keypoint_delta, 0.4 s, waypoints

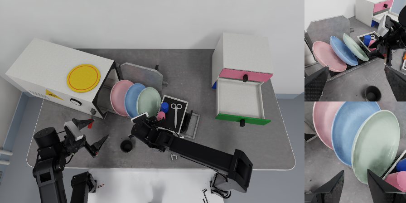R -45 813 279, -28 69 67, 89 -7 45, 34. L -209 689 205, 65 41 64, 70 0 -72, 85. Camera 982, 0 91 42, 100 0 0

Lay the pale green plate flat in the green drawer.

R493503500498502498506500502 L501500500503499498496501503
